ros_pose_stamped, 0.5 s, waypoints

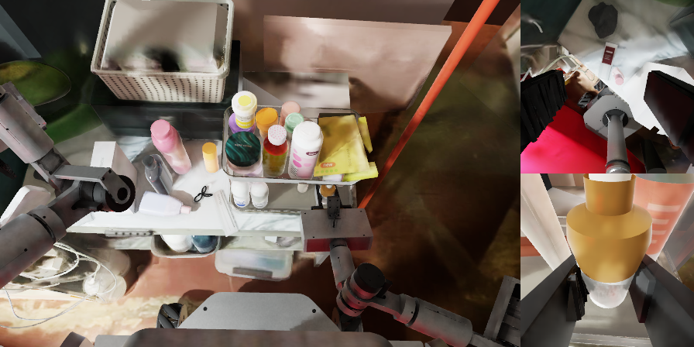R 347 -152 38, 88 4 -48, 5 -100 0, 29. L 339 456 233, -3 3 -100, 66 -75 -4, 72. Camera 35 0 933, 37 1 -93, 2 -100 0
right_pose: {position: {x: 0.3473, y: -0.1517, z: 0.0381}, orientation: {x: -0.859, y: -0.024, z: -0.512, w: 0.012}}
right_gripper: {position: 0.0295}
left_pose: {position: {x: 0.3389, y: 0.4562, z: 0.2328}, orientation: {x: -0.935, y: -0.354, z: 0.007, w: 0.018}}
left_gripper: {position: 0.0719}

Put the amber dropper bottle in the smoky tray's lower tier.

right_pose: {position: {x: 0.3473, y: -0.1522, z: 0.0305}, orientation: {x: -0.859, y: -0.026, z: -0.512, w: 0.012}}
right_gripper: {position: 0.0000}
left_pose: {position: {x: 0.3388, y: 0.4563, z: 0.2330}, orientation: {x: -0.935, y: -0.355, z: 0.007, w: 0.019}}
